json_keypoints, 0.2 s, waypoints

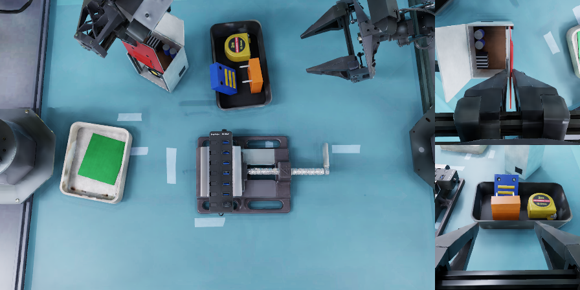R 181 -160 122, -10 92 -38, 99 11 1, 64. L 180 172 188, -9 -14 -99, -85 52 1, 3. Camera -152 4 806, 22 3 -98, 0 -100 -3
{"right": {"points": [193.4, -270.2, 167.8, 139.5, -164.4, 122.1, 223.4, -155.0, 122.8]}, "left": {"points": [191.2, 188.8, 306.7, 170.5, 178.3, 188.4, 190.0, 166.5, 188.2]}}

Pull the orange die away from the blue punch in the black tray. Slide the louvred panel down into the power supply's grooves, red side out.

{"right": {"points": [193.4, -270.2, 167.8, 139.5, -164.4, 122.1, 223.4, -155.0, 122.9]}, "left": {"points": [190.0, 185.9, 296.2, 170.5, 176.5, 177.7, 187.5, 166.1, 177.5]}}
